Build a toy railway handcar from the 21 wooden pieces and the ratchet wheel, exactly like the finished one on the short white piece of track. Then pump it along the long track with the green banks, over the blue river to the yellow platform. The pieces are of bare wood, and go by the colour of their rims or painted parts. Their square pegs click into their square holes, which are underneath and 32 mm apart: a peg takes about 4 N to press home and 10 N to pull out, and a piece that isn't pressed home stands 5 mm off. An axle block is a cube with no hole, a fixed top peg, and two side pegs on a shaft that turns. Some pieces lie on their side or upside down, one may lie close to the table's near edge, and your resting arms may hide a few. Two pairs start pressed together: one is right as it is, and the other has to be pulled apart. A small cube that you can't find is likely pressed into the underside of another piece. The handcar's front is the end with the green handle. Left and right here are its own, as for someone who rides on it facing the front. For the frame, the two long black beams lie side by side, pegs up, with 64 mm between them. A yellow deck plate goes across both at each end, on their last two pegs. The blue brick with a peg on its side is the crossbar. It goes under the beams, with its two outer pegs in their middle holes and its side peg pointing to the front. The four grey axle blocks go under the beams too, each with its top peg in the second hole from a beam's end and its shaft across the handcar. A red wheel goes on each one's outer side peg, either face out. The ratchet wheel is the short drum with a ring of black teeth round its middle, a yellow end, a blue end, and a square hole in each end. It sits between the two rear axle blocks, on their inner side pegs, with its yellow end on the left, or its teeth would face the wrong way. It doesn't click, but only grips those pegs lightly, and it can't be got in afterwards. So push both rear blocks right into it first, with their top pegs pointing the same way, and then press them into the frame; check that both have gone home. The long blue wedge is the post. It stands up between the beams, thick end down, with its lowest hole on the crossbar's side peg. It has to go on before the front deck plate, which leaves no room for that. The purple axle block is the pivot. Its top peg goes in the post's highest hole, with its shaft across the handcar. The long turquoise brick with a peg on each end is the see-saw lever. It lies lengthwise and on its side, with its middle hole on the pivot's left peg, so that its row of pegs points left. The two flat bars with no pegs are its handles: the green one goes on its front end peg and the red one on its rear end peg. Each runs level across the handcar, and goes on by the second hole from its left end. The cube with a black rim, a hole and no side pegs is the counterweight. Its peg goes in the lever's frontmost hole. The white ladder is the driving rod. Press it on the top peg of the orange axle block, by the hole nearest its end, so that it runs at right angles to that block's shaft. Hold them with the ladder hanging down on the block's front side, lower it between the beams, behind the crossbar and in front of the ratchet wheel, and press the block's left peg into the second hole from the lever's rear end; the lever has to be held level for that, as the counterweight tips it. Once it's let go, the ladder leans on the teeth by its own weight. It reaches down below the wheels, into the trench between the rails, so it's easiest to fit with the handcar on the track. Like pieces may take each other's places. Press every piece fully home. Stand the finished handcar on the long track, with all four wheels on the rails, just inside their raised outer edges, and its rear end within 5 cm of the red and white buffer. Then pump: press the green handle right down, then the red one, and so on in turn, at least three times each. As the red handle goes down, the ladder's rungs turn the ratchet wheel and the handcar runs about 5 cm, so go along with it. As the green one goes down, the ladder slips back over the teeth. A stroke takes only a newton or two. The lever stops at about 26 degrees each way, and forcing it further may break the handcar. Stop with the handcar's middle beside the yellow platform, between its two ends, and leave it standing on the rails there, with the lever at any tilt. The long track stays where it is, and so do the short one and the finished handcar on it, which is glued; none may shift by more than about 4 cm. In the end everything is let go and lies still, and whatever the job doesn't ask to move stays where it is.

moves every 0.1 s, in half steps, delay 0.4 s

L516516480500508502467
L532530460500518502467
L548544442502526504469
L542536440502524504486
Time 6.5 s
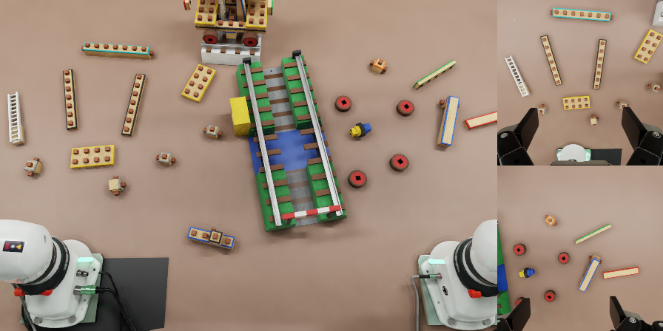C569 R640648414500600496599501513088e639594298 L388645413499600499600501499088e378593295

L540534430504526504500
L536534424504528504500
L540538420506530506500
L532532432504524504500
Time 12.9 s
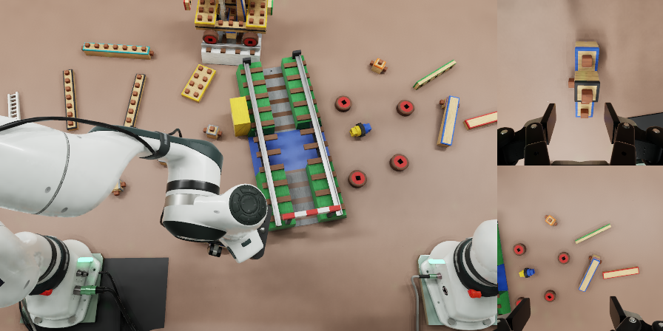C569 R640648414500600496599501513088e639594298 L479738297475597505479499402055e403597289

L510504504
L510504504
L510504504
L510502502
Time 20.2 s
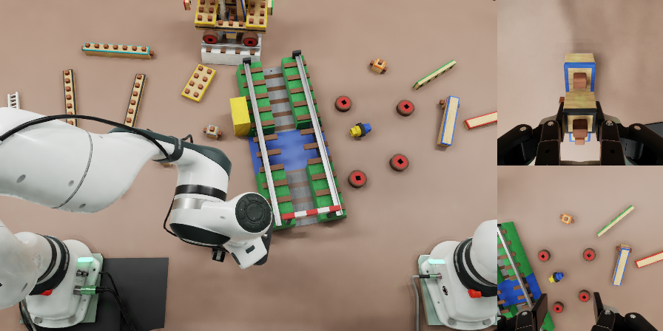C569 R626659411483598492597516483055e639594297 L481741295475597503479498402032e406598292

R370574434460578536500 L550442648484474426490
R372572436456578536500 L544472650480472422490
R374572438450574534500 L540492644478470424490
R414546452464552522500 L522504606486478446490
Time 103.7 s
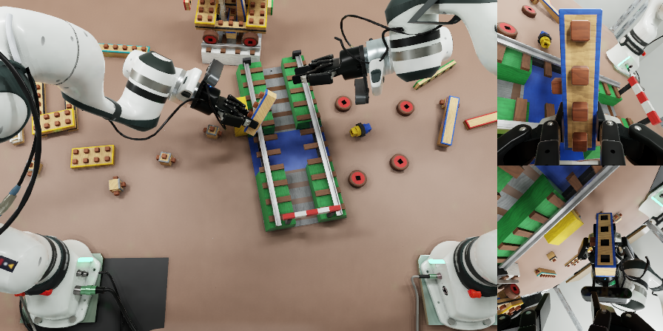C569 R531705393407536500479446419050e627600312 L507725368588536470497442419032e400611325

R496502500 L476494406494486540490
R498502502 L474492408496486540490
L474494406496484542490
L474496418498486538490
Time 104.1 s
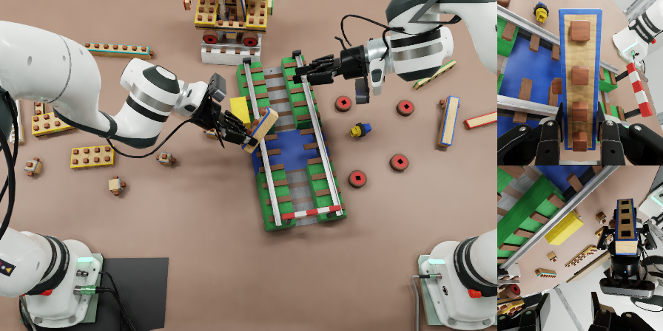C569 R531705393407536500479446419050e627600313 L506726354582550472510439421032e400604314

L474496414498486540490
R498498504 L472496412500486542490
R498498502 L474496424500486538490
R498498502 L474494420502486538490
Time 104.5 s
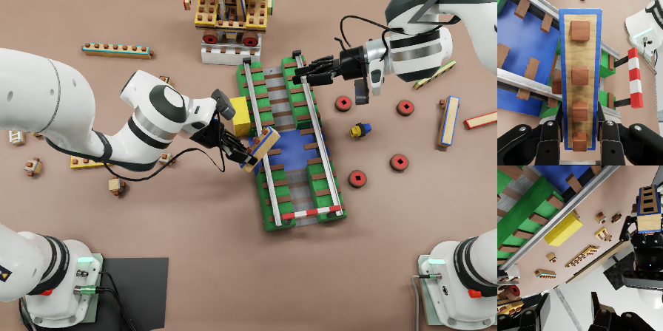C569 R531706393407536500479445419050e627600313 L504726341573564476527441424032e399598302

R498498502 L474494416502484538490
R498498502 L476494426504484534490
L476492422506482536490
L476492420506482538490
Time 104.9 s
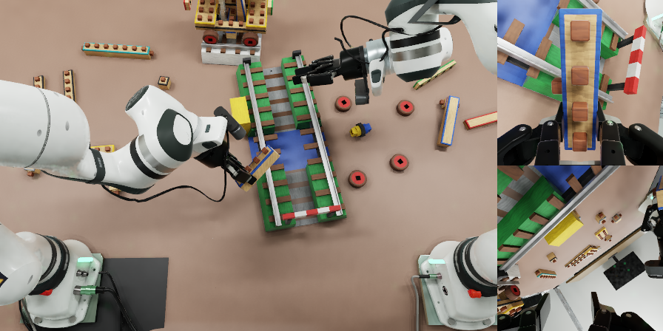C569 R531706393407536500479445419050e627600313 L503726328561577479543446428032e397595292

L478490430506482532490
L480492426508482532490
L480496424510480532490
L482498426510482530490
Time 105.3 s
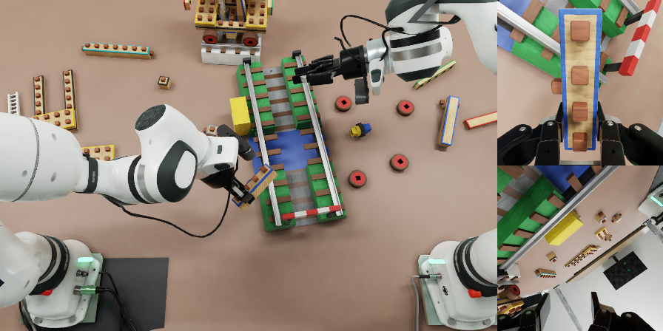C569 R531705393407536500479445419050e627600313 L501727315546587482557455431032e395594285

L482506422510482528490
L480512422510482528490
L480520422510482528490
L486514444508486522490
